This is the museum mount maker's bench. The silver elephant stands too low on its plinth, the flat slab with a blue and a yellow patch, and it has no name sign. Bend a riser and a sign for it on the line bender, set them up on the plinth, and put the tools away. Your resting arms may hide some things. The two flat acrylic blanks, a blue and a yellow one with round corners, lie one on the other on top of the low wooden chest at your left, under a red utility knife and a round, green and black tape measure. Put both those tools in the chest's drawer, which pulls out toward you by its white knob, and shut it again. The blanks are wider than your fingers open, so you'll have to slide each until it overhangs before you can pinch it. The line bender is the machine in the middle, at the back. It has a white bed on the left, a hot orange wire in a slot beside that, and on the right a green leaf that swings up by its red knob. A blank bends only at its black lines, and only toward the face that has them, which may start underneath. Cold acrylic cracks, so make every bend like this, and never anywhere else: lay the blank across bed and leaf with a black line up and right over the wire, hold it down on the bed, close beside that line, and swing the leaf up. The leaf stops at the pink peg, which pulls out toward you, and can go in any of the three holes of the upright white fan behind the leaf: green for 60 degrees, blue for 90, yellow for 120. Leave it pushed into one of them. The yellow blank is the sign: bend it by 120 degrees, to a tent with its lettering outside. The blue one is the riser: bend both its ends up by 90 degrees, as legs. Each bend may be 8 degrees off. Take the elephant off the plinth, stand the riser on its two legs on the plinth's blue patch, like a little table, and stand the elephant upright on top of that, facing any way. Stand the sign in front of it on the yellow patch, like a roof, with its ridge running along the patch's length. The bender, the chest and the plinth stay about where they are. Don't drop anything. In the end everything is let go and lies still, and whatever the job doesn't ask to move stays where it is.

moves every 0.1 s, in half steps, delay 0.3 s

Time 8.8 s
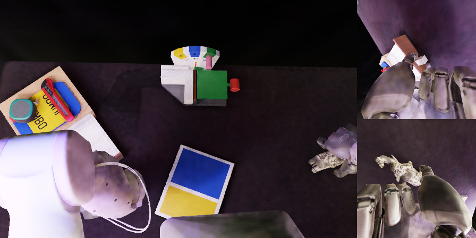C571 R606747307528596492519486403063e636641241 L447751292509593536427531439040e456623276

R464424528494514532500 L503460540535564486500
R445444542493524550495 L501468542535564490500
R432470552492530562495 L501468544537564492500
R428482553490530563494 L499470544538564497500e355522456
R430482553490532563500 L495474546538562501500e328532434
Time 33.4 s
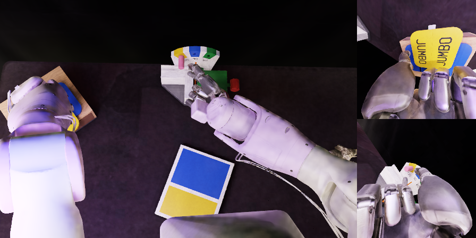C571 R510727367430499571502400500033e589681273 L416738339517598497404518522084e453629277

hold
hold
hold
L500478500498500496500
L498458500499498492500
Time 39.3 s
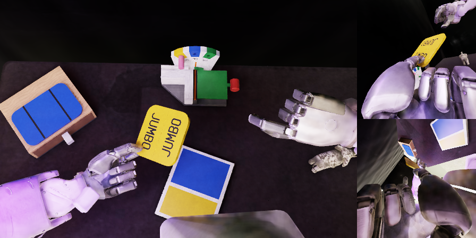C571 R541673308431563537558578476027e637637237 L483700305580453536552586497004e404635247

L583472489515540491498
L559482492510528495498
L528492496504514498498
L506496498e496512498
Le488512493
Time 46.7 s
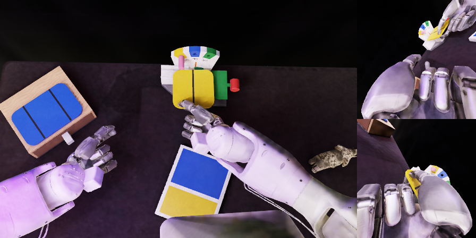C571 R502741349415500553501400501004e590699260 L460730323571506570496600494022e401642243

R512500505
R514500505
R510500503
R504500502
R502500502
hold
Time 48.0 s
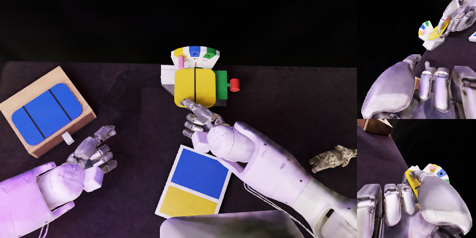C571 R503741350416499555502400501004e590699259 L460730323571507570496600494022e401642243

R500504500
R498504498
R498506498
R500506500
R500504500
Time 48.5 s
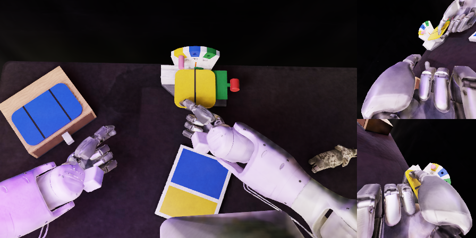C571 R503743350417499555501400501004e590700259 L460730323571507570496600494022e401642243

R500504498
R500506498
R500506498
R500506500
R500506500
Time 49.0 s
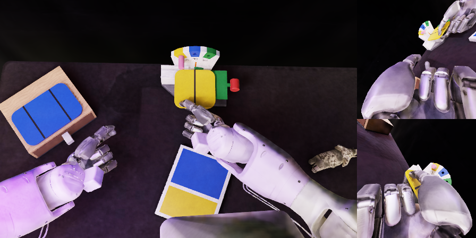C571 R503743350417499555502400500004e589700259 L460730323571506570496600494022e401642243

R500500500
hold
hold
hold
hold
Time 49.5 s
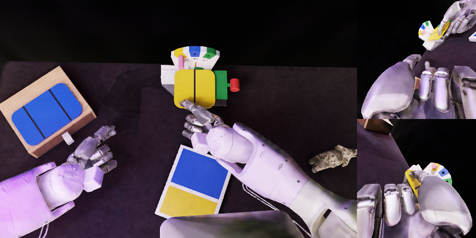C571 R503744350417499555502400500004e589700259 L460730323571506570496600494022e401642243

R500502500500500500523
R500502500500500500523
R500500500500500500514
hold
hold
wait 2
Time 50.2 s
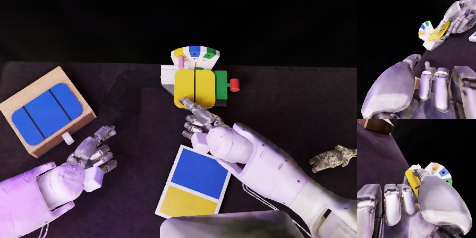C571 R503744350417499555501400500021e590700258 L460730323571506570496600494022e401642243

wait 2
R517500489
R534500478
R562496472517494489500
R580486467531488480500
R578480477544482469509
R563474490553476461509
R558470496555472460509
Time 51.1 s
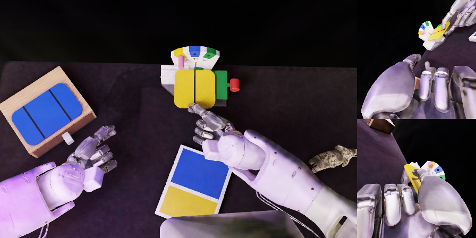C571 R512742345415499552497400492021e599699255 L460730323571506570496600494022e401642243

R561470494553470459506
R560472496549468457508
R560472500547466457506
R559474510543464455508
R559478516541464453506
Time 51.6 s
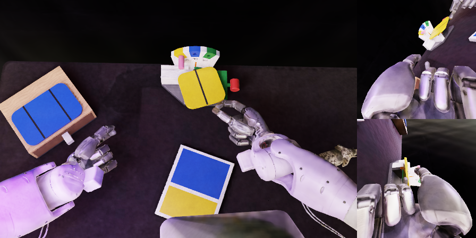C571 R527736341406509533474419448033e614690252 L460730323571506570496600494022e401642243

R550486531539464451508 L516506507
R539496545534462448506 L533512514
R522504556530462446505 L563526524
R514512561528464444500 L584536534
R506518559522466443500 L600542537
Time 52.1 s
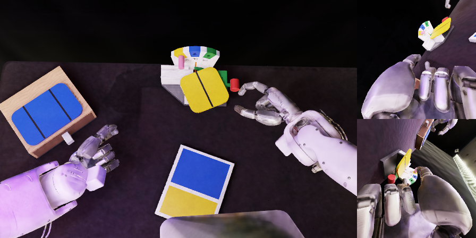C571 R542731344412546509473466410046e620677256 L462731325571506570496600495022e403644246

R502522558518468443500 L602544541
R499518542513476459500 L597540547
R496512528508484472500 L589536550500500498500
R499508512503494486500 L564526538e550542527
R496500502 L544516527
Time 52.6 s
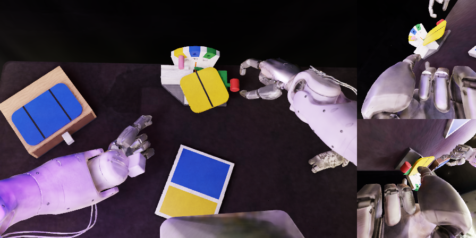C571 R546737359445583500493495400049e607670269 L485741335571506570496600495022e418653262

L519508513
L506502502
hold
hold
L515500485498490500500
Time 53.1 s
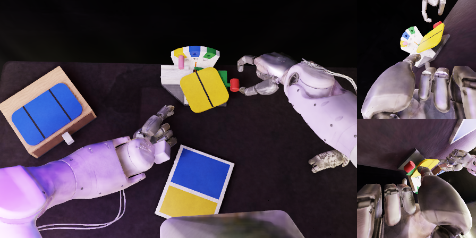C571 R545739361452588499498498400049e602669272 L497745343571506570497600495022e429661269

L528500468498482500500
L558500478500472500500
L579500493500462500500
L569502511500476500500
L544506529500492500500e542532505
L528504536e530522502
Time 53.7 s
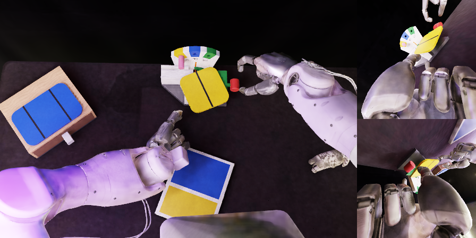C571 R545739361452588499497498400049e602669272 L506745339557506582498600494022e433665270

L522504532
L513500519500500500476
L506500504500500500476
hold
hold
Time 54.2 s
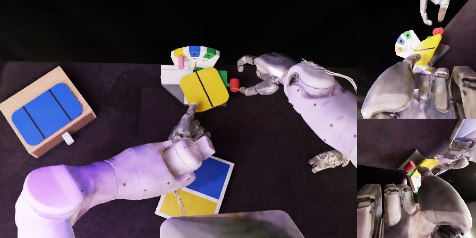C571 R545739361452588499497498400049e602669272 L515746346551506586498600494014e444671272

hold
R490518501
R482534501
R474540498
R476540500
R484524499500498500460 L492496499500508500498
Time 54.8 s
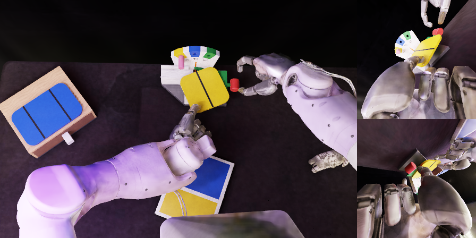C571 R544741362452588499497498400049e601670273 L516746347551506586498600494005e444671272

R494506498500498500460 L484490499500518500498
R500500500500500500483 L472492506500526500498e458480493
R500500500500500500483 L467496510500530500498e460480491
R500500500500500500483 L463498512500530500498
L467498512502532500498
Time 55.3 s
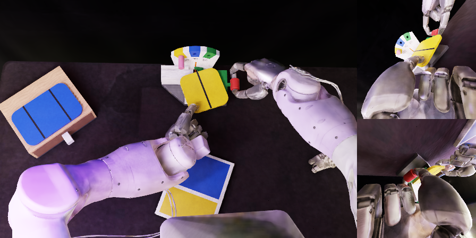C571 R541747361452588499498498400030e595674274 L514745346559506581498600494005e441669272

L469498510502528500498
L471498508500526500498
L484498507500514500498
L496498504
hold
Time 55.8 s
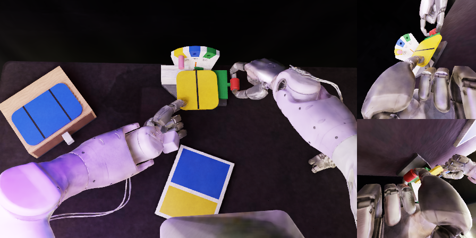C571 R541747361452588499498498400030e595674274 L506745348579506561497600495005e434664271

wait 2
L502502502500498498498
L504504502500498494498
L502504500
L500504500
L500504500
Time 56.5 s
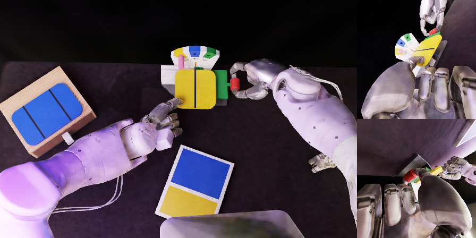C571 R541747361452588499498498400030e595674274 L504745349581505559498600495005e434663271

L502504500
L502504500
L500504498
L500504498
L500506500
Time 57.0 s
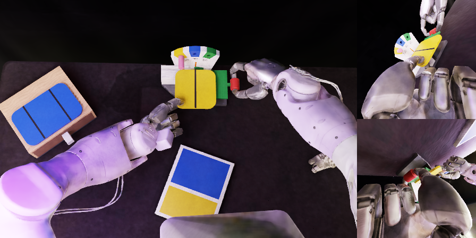C571 R541747361452588499498498400030e595674274 L505746349581504559499600495005e434665271

L500506500
L500504498
L500500500
hold
hold
